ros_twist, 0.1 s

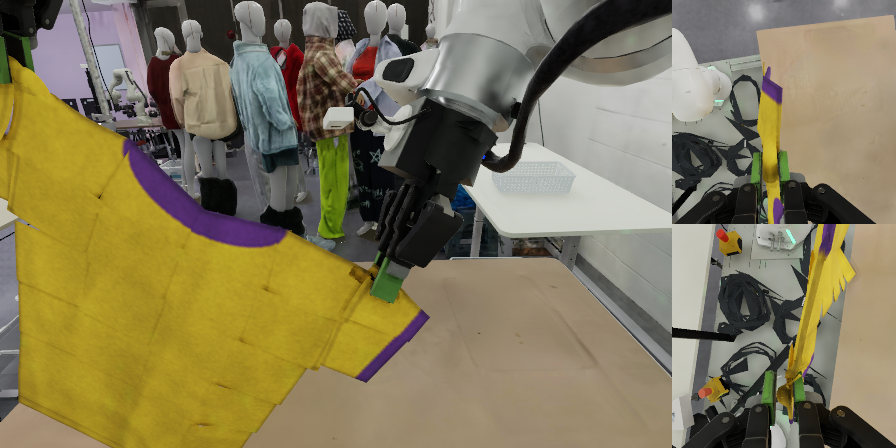R 169 -78 364, -31 44 -84, 95 17 -26, 13. L 213 239 570, 7 31 -95, 99 -16 2, 12. Camera -129 -52 567, 91 4 -42, 2 -100 -6

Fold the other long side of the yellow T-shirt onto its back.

right_twist: {linear: {x: -0.016, y: -0.149, z: 0.108}, angular: {x: -0.61, y: -0.36, z: -0.16}}
right_gripper: {position: 0.000}
left_twist: {linear: {x: -0.046, y: -0.059, z: -0.113}, angular: {x: -0.41, y: 0.02, z: 0.16}}
left_gripper: {position: 0.000}
